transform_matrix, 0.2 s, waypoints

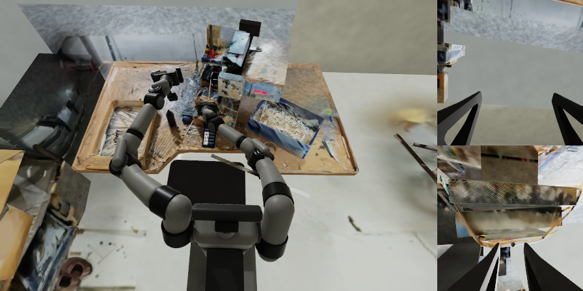R 691 93 239, 91 -1 -41, 1 100 1, 29. L 701 271 450, 97 6 -25, -9 99 -14, 89. Camera -154 13 1192, 52 2 -86, 2 -100 -1
right matrix: -0.415 0.015 0.910 0.691 0.011 1.000 -0.011 0.093 -0.910 0.005 -0.415 0.239; gripper: 0.029
left matrix: -0.237 -0.091 0.967 0.701 -0.153 0.987 0.056 0.271 -0.959 -0.135 -0.248 0.450; gripper: 0.089

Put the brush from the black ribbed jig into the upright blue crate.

right matrix: -0.416 0.014 0.909 0.690 0.011 1.000 -0.011 0.093 -0.910 0.005 -0.416 0.238; gripper: 0.028
left matrix: -0.236 -0.092 0.968 0.701 -0.153 0.987 0.057 0.271 -0.960 -0.135 -0.246 0.450; gripper: 0.090
